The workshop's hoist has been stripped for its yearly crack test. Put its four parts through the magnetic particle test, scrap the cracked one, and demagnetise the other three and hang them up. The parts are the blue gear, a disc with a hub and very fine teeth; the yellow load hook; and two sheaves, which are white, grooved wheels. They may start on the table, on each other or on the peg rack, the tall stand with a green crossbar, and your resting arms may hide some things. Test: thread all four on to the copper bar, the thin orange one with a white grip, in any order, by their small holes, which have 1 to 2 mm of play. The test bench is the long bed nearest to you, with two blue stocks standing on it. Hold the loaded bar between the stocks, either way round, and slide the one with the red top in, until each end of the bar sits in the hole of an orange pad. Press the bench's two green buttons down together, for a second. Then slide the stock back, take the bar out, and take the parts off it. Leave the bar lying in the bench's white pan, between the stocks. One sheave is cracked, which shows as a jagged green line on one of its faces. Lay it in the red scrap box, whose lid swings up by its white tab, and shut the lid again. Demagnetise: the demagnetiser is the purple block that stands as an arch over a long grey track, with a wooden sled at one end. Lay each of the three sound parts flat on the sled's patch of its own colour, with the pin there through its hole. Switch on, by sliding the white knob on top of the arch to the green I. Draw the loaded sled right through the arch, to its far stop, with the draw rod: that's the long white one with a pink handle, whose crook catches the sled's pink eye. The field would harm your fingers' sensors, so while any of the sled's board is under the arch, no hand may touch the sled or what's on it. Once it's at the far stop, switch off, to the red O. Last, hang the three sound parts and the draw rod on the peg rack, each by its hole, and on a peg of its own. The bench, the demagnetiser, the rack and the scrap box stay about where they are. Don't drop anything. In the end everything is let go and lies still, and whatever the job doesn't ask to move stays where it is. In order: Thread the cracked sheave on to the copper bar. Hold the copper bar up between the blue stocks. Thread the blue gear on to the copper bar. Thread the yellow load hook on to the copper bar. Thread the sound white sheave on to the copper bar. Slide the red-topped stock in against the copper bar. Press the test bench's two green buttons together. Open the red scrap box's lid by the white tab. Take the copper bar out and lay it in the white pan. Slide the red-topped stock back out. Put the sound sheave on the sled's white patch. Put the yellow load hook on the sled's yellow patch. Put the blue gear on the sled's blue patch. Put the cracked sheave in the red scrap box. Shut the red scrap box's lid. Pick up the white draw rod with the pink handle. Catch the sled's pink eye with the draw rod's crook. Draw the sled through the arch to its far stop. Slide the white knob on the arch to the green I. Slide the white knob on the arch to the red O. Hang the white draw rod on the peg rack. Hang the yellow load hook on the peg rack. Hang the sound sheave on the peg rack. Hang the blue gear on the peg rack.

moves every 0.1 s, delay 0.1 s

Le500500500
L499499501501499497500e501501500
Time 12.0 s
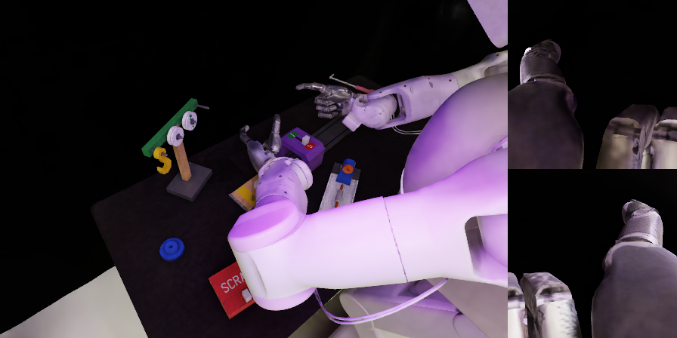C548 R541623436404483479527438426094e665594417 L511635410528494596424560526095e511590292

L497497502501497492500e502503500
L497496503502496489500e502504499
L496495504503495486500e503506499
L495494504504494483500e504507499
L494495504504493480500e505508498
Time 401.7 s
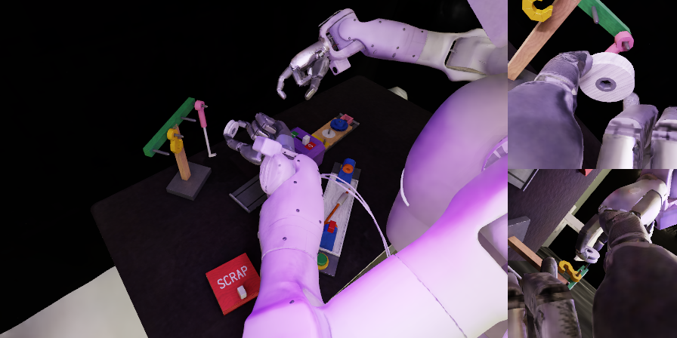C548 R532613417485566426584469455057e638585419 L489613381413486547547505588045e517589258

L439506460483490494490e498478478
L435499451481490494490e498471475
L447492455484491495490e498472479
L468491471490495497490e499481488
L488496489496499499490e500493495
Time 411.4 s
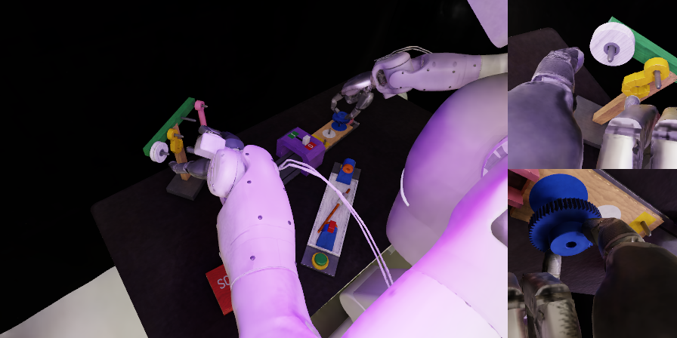C548 R580655453486599490557500418030e680591415 L463611359406507533534526590058e517578248

hold
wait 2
R500485499
R500470499
R500480501
R500496501
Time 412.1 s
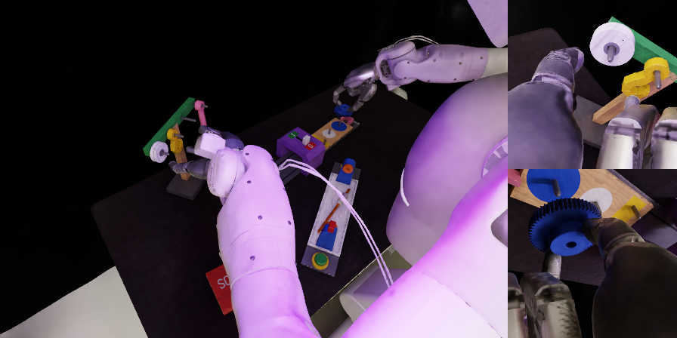C548 R580647453486599490557500418030e681589415 L463611359406507533534526590058e517578248

hold
hold
R496501496496499501490e497501501
R483503483487497502490e486503504
R468501468477494504490e473505507
R455492456469490507490e462505509
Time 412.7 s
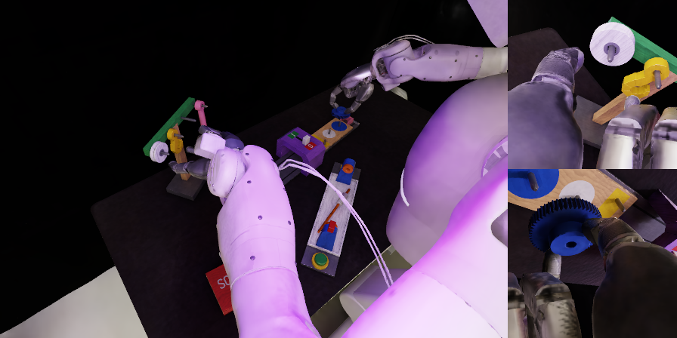C548 R573648445484594470561485422030e674589417 L463611359406507533534526590058e517578248

R448478449465488510490e454502509
R445462449464488512490e451498507
R449451456466488512490e451495505
R457446465471489512490e456492503
R468453476479492511490e467492501
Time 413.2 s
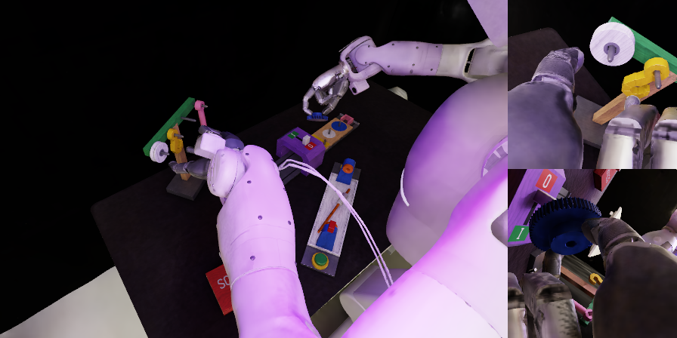C548 R546627420482551416581459458030e652589420 L463611359406507533534526590058e517578248

R481470487488496507490e481494500
R493489495496499502490e493498500
hold
hold
hold
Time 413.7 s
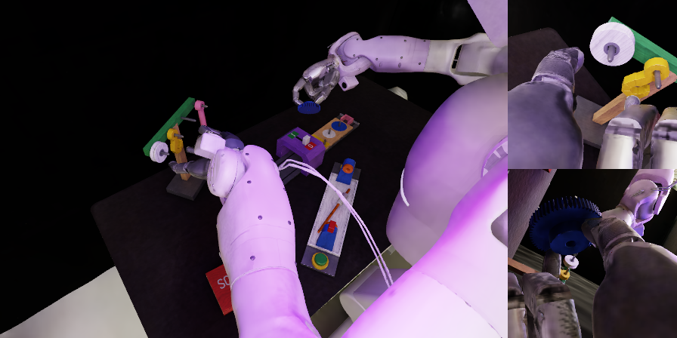C548 R541619417482541411585460465030e645587420 L463611359406507533534526590058e517578248

hold
L503501503501501501500e500501501
L510503511502505505500e499502503
L520504521503510509500e497503506
L530505528505515511500e497504509
L541506531506519513500e496505510
L550508530506522513500e496504511
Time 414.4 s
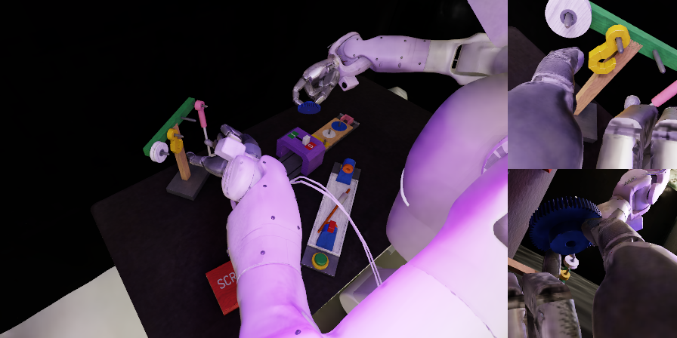C548 R541619417482541411585460465030e645587420 L474613369414491551547527584058e516579251

L556508526506523512500e496503511
L554507520506521510500e496503510
L545506514505518507500e497502508
L528503507502511505500e498501505
L510501502501503502500e499500502
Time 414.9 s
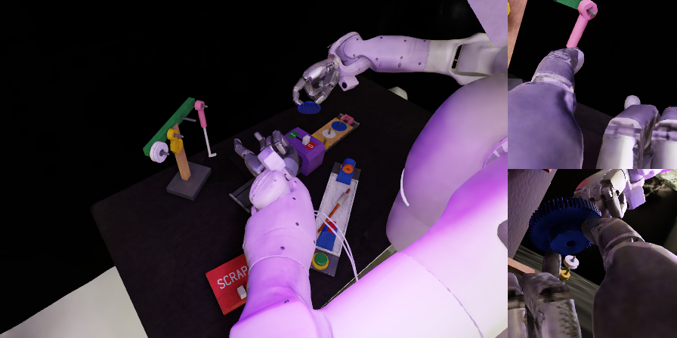C548 R541619417482541411585460465030e645587420 L501617380442471576570530565058e514581256

hold
hold
hold
hold
L503500504501502501500e499501503
L514503514503507504500e497507512
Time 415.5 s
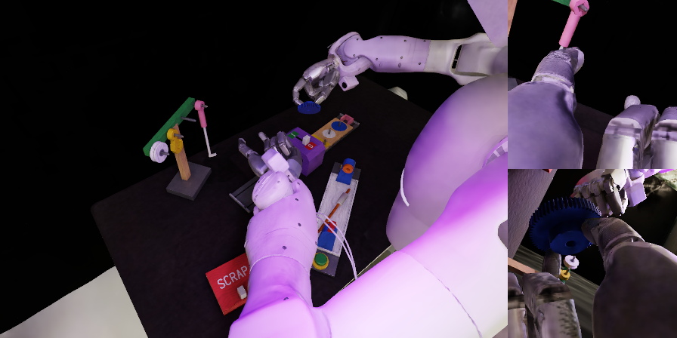C548 R541619417482541411585460465030e645587420 L503617381444470577571531564058e513581257

L529505525506512507500e496512524
L544506533508518510500e494514534
L555506536508523513500e494511542
L561507533507525515500e494507545
L559508525506524515500e496503542
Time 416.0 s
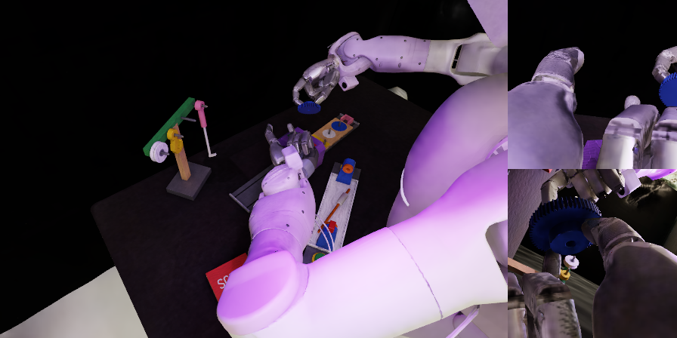C548 R541619417482541411585460465030e645587420 L527622398483451586582541539058e511586274

L549508516505520513500e497499535
L529505508503513508500e498498522
L511501503501505503500e500499508
L502500501
hold
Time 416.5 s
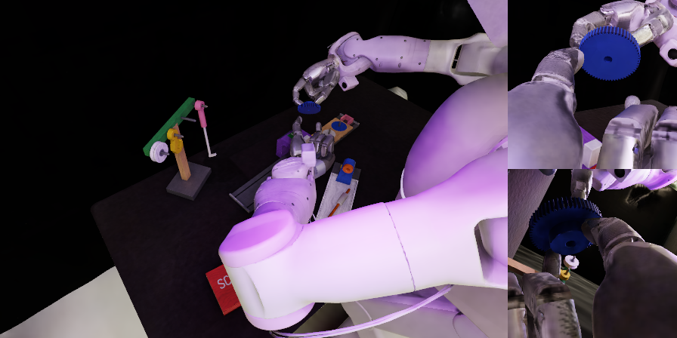C548 R541619417482541411585460465030e645587420 L541624402507447584583550525058e509587286

hold
hold
L501497505500500500516
L501494510501500500516
L501493511501499500508
L501494510
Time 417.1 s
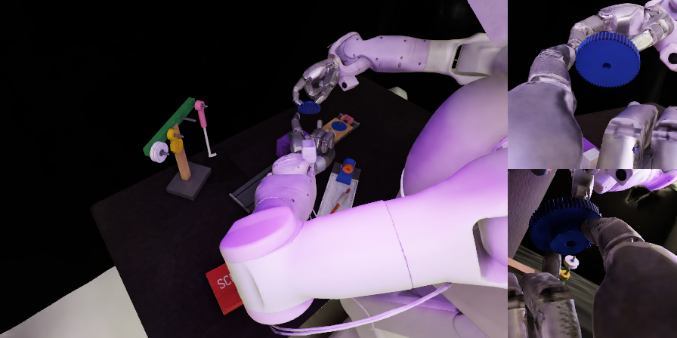C548 R541619417482541411585460465030e645587420 L541622406507446584583550526073e509587287

L501495508
L501496506
L500496506
L500496507
L500498505500500499492
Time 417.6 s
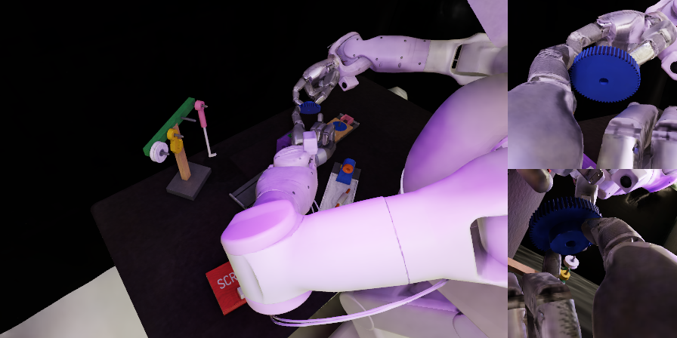C548 R541619417482541411585460465030e645587420 L542620409507446584583550526074e510587290

L500499502500500499492
L500499501500500500460
L500500500500500500460
L501500500500500500460
L501500500500500500460
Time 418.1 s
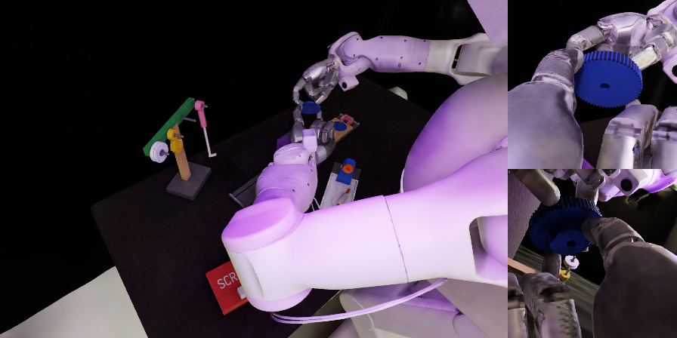C548 R541619417482541411585460465030e645587420 L542619410506446584583549526060e510587290

L501500500500500500460
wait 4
R500500500500500500522
R500500500500500500522
R500500500500500500517
hold
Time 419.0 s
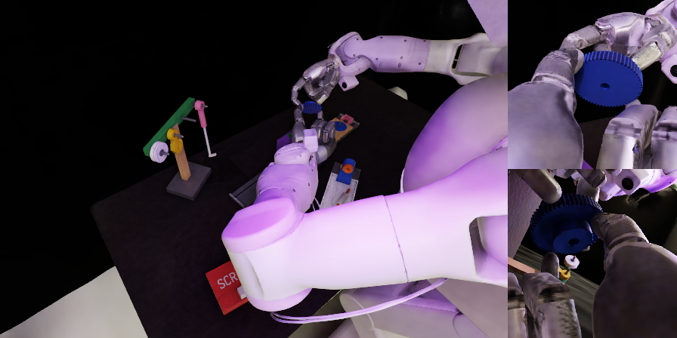C548 R541619417482541411585460464046e645587420 L542619410506446584583549526060e510587291

hold
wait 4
R501498504
R502496508
R502496510
R501497509
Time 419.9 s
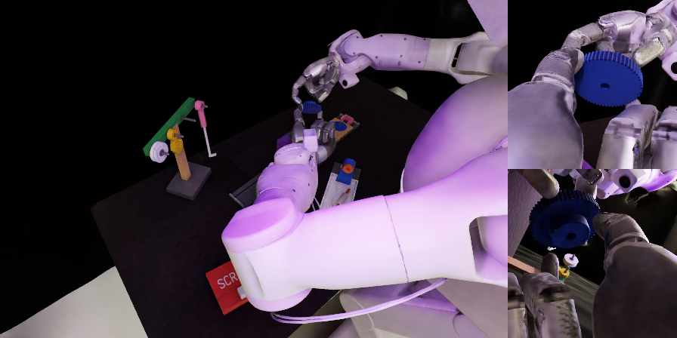C548 R542618419482541411585460465047e645586420 L542619410506446584583549526059e510587290

R501497507
R501497507
R501498506
R501498504
R501498505
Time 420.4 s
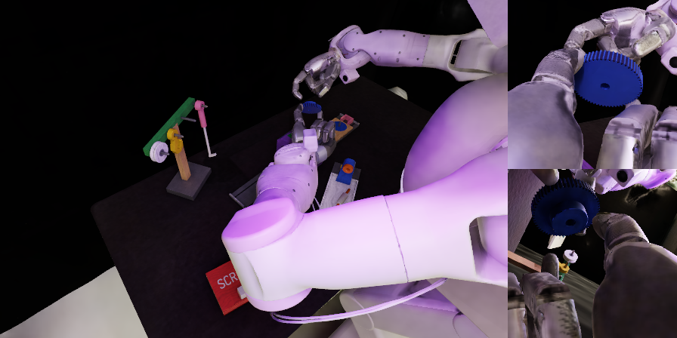C548 R542617423482541411585460465047e643585421 L542619410506446584583549526059e510587290

R501498505
R501499504
R501499504
R500499504
R500499504
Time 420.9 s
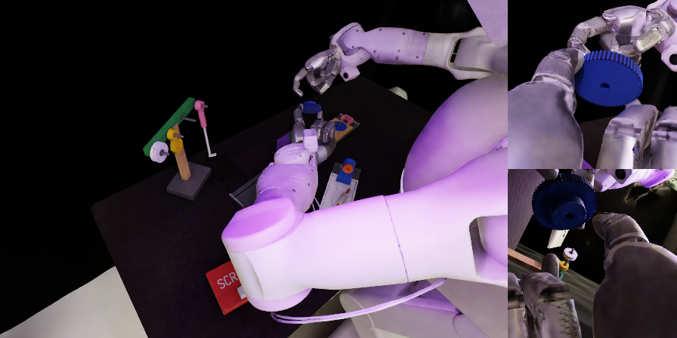C548 R543616425482541411585460465047e643584421 L542619410506446584583549526059e510587290

R501498504
R501498504
R501499503
R501499503
R500499504e497493502
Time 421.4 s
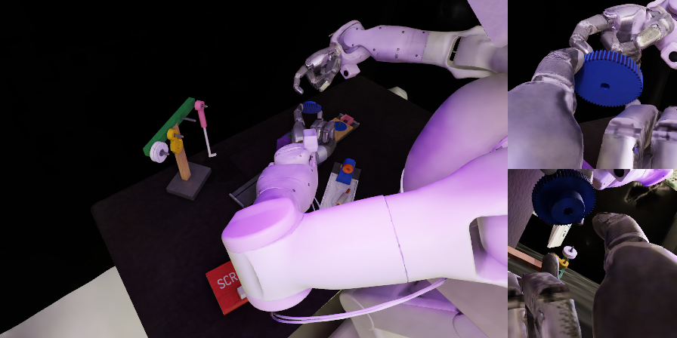C548 R543615427482541411585460465047e642583421 L542619410506446584583549526059e510587290

R500499504e497493502
R500498504
R501499503
hold
hold
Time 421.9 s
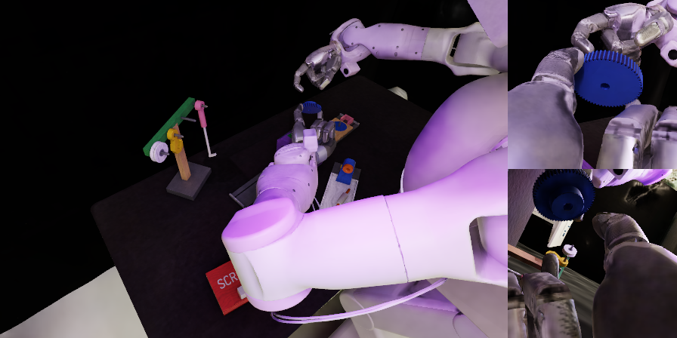C548 R543614428482541411585460465047e641581421 L542619410506446584583549526059e510587290

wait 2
L499499501500500497490e501503499
L498497503499498490490e505510497
L496496505498495481490e510519493
L492495505499493473490e515527490
L485496502499492468490e519530486
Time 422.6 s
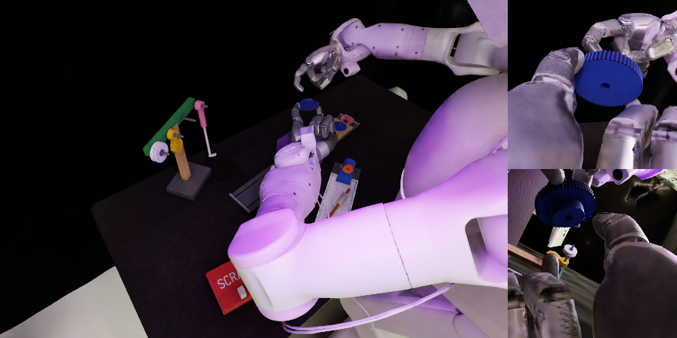C548 R544614428482541411585460465047e641581421 L540617412490447584590531530059e513593288

L477498497500492466490e522529483
L471500492501492467490e523527481
L469503489502492471490e522522482
L474504489502493478490e517516486
L484504492501495487490e511509491
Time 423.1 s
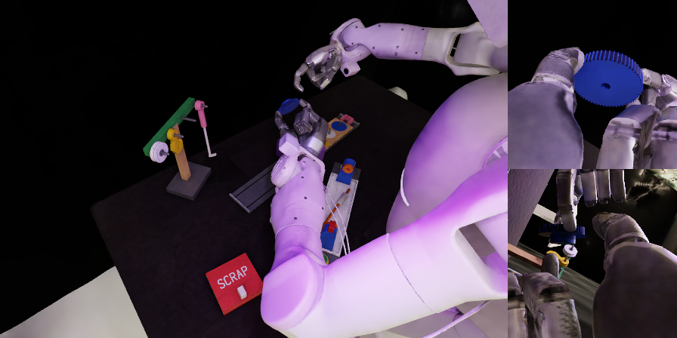C548 R544614428482541411585460465047e641581421 L524617408447465577585473546059e524606280

L495501497501498495490e504503496
hold
hold
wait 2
L495497500501499497490e501501500
L480491500502495491490e506505499
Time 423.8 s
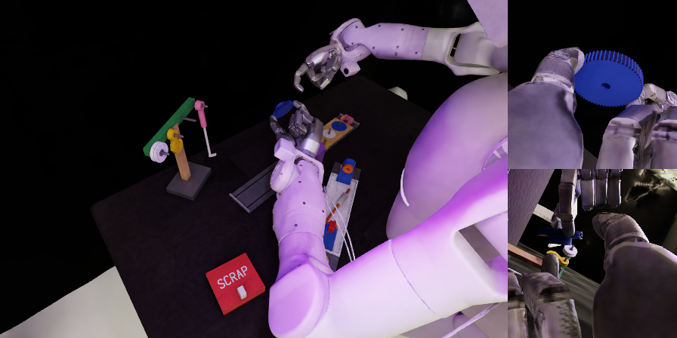C548 R544614428482541411585460465047e641581421 L521617407443467576582467547059e528609278

L463487498504490483490e512510498
L448485493506486477490e517513498
L438488485507484473490e520515497
L435493475509484471490e523515496
L438499468510484473490e523514495
